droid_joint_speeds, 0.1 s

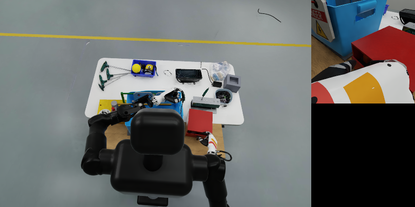R joints -41 -7 86 109 -103 -14 -4, 286 -290 119, 68 67 -28, 70 -71 -2, 25, tips -40 128 184, -44 175 203, -47 126 145, -65 132 133, -87 137 128. L joints -58 7 -24 -78 34 8 1, 406 -149 375, -24 -93 27, 96 -26 -6, 17, tips 36 111 196, 39 165 208, 41 119 149, 61 124 139, 84 127 136. Camera -169 -10 1284, 50 2 -87, 6 -100 2

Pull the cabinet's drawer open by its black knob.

[0.01, 0.10, -0.04, -0.20, -0.11, -0.16, 0.06, 0.64, 0.000, 0.000, 0.000, 0.000, 0.000, 0.000, 0.000, 0.000, 0.000, 0.000, 0.000, 0.000, 0.000, 0.000, 0.000, 0.00, 0.00, 0.00, 0.00, 0.00, 0.00, 0.00, 1.00, 0.000, 0.000, 0.000, 0.000, 0.000, 0.000, 0.000, 0.000, 0.000, 0.000, 0.000, 0.000, 0.000, 0.000, 0.000]
